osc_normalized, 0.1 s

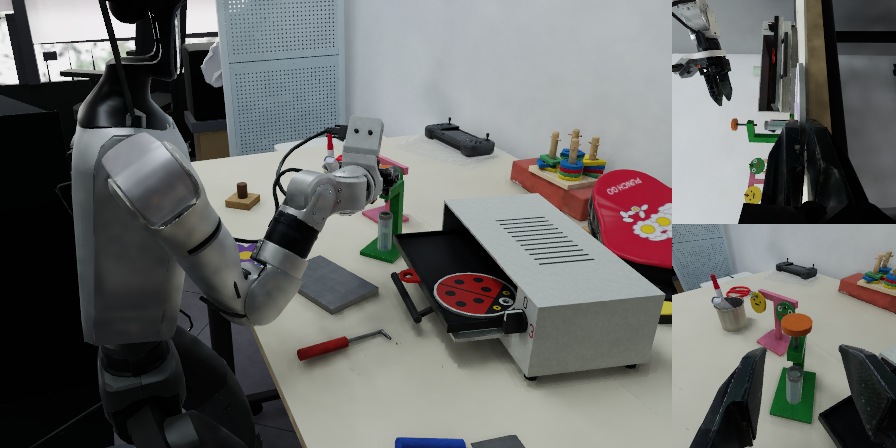R 349 64 176, 59 79 -17, 80 -60 0, 49. L 105 198 4, 65 -76 0, 0 0 -100, 4. Camera -17 -776 510, 30 85 -42, 94 -33 0

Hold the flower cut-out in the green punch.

[0.000, 0.000, 0.000, 0.000, 0.000, 0.000, -0.20, 0.000, 0.000, 0.000, 0.000, 0.000, 0.000, 1.00]
